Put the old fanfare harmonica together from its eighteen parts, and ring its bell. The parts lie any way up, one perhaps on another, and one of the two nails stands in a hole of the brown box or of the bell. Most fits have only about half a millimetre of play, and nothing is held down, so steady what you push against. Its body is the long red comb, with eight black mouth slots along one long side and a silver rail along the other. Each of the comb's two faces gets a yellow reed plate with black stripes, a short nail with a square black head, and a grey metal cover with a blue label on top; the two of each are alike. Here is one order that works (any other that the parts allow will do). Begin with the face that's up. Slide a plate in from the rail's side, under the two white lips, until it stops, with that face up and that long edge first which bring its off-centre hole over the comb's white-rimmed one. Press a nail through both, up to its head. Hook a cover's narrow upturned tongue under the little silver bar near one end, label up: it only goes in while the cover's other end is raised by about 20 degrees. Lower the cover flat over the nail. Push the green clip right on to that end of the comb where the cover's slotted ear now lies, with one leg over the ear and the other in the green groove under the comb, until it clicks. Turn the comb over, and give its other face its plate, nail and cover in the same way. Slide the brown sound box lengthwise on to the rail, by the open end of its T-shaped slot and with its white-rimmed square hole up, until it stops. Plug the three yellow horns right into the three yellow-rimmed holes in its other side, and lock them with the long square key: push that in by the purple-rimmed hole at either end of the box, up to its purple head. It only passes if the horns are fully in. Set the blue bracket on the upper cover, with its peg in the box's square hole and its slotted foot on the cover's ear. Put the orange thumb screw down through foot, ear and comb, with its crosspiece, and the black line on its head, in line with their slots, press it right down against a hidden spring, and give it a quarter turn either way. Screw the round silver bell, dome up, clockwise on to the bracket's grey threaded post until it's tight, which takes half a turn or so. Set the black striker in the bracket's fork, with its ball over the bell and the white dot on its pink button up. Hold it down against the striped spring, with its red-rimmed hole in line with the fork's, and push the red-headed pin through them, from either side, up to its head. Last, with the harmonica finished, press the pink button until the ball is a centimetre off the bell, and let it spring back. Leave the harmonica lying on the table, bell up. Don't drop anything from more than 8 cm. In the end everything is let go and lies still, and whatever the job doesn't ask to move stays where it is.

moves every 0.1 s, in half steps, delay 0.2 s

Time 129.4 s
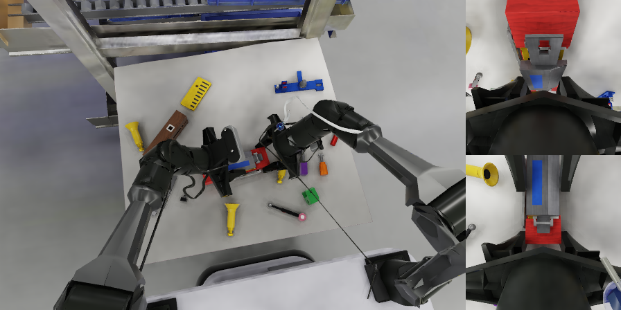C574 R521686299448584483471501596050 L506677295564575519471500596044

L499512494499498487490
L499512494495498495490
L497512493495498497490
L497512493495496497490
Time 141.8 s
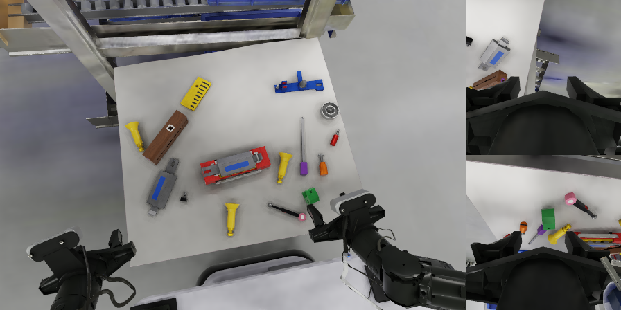C574 R555672270474574561406495465069 L437654248478583551409501459063

R485520521514488491500
R485520521514488491500
R486514517512490490500
R486510516512490490500
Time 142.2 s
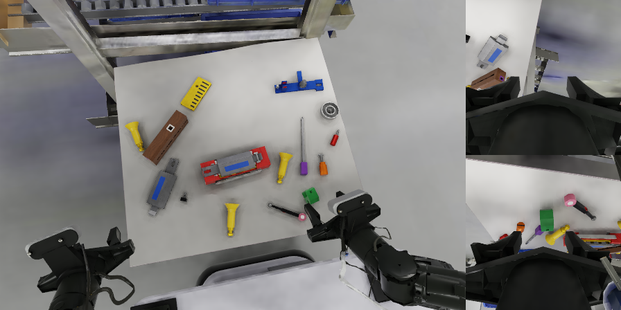C574 R554674271472573563407496463069 L436654248477583551409500459063

R488506516512492492500
R489506514512492492500
R489506514510492490500
R489506512510490490500
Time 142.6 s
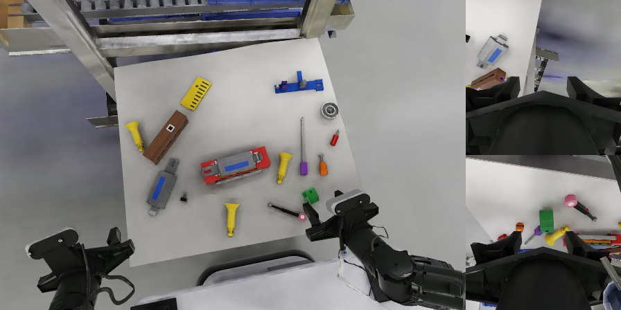C574 R554674272472572563407496463069 L436654248477583551409500459063

R490502510510490492500
R492498509507494495500
R498498508505496497500
R501498504
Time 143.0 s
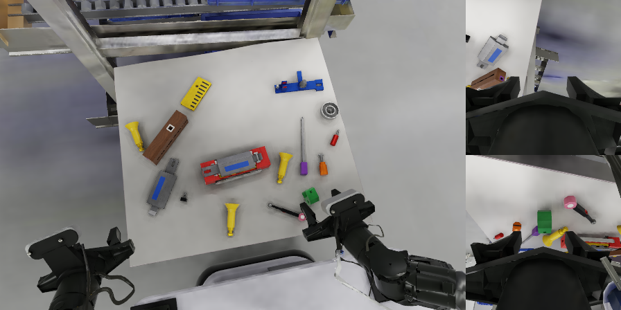C574 R552675272471571564409500459069 L436654248477583551409500459063

hold
hold
hold
R501508504500502500470
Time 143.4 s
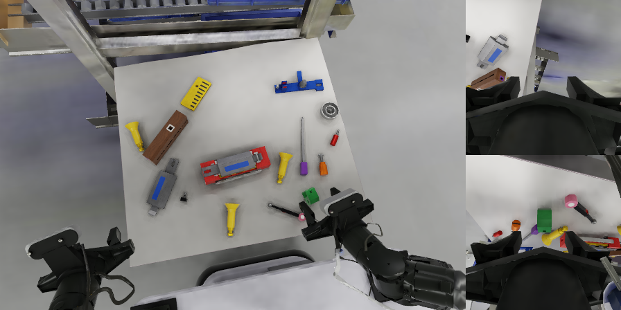C574 R552675273471571564409500459069 L436654248477583551409500459063

R499514506502500500470
R498520508502500500482
R497520505
R497518505
